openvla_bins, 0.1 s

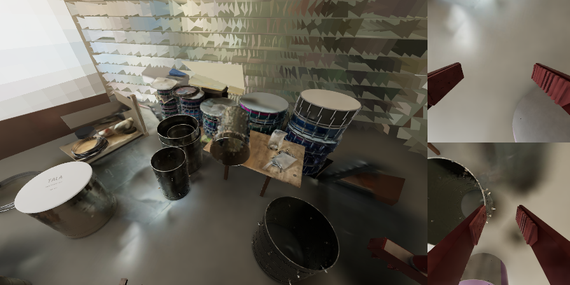R 671 469 577, 23 57 79, 71 46 -54, 41. L -394 685 681, 2 49 87, 100 -1 -2, 92. Base. Head 0 40. Camera 859, 1 -77 -64

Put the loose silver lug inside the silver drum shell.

128 128 128 128 128 128 111 128 128 128 128 128 128 255 132 128 129 128 128
